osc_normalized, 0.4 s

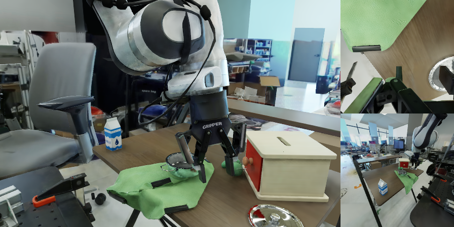R 562 -53 78, 3 -19 -98, 93 -37 10, 57. Camera 254 -325 309, 56 78 -26, 81 -58 0

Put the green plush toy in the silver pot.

[0.231, 0.280, -0.009, -0.158, -0.037, 0.134, -0.25]
